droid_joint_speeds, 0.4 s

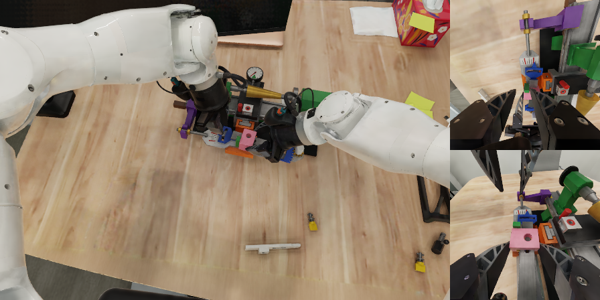R joints 3 -55 -39 -78 73 1 32, 484 -40 103, 12 70 -71, 98 -18 -1, 47. L joints -18 -71 40 -70 124 -17 59, 477 39 173, -6 -27 -96, 98 -20 -1, 27. Camera 81 -15 802, 47 6 -88, 13 -99 0

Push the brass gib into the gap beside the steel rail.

[-0.02, -0.07, 0.02, 0.02, 0.03, 0.03, -0.03, 0.54, 0.00, 0.00, 0.00, 0.00, 0.00, 0.00, 0.00, 0.65]
